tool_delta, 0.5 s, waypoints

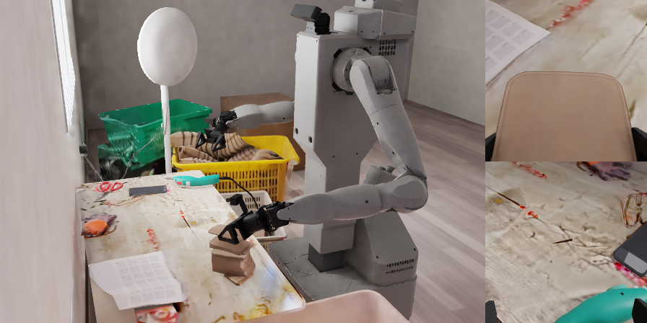R -169 738 2207, -46 42 -78, -86 -1 50, 89. L -48 788 1485, -75 51 42, 50 4 86, 82. Camera 919, 0 34 94, 100 0 0

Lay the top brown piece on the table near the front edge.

R500500500 L520518511500500500491
